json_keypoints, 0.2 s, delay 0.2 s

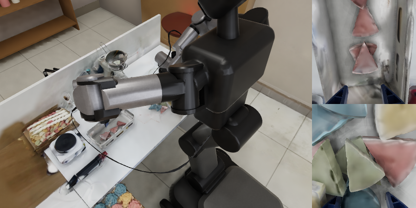R 303 -37 16, 1 0 -100, 99 -13 1, 46. L 339 386 121, -1 0 -100, -100 -7 1, 34. Camera -276 610 1011, 45 -44 -77, -70 -72 0
{"right": {"points": [301.8, -37.0, 135.6, 269.9, -32.7, 15.4, 335.4, -41.3, 15.8]}, "left": {"points": [339.7, 386.0, 241.2, 312.3, 384.3, 121.3, 365.8, 387.8, 121.0]}}

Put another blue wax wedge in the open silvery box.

{"right": {"points": [300.6, -36.8, 135.0, 273.2, -33.0, 15.0, 328.0, -40.0, 14.9]}, "left": {"points": [339.6, 386.1, 241.0, 312.1, 384.3, 121.1, 365.8, 387.9, 120.9]}}
